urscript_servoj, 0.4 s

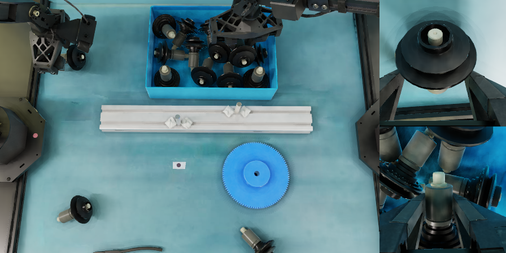R joints -30 21 7 0 61 51, 221 -94 73, 1 3 -100, 14 -99 -3, 24. L joints 61 0 51 -1 40 67, 217 346 21, 0 0 -100, -100 9 0, 56. Camera -184 3 801, 27 3 -96, 1 -100 -2
servoj([-0.5303, 0.3660, 0.1139, 0.0051, 1.0724, 0.8848]) # right
rq_move(155) # right
servoj([1.0656, -0.0051, 0.8817, -0.0191, 0.7025, 1.1672]) # left
rq_move(25) # left

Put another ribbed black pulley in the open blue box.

servoj([-0.5298, 0.3874, 0.1262, 0.0063, 1.0717, 0.8846]) # right
rq_move(255) # right
servoj([1.0656, -0.0047, 0.8882, -0.0199, 0.6981, 1.1656]) # left
rq_move(22) # left
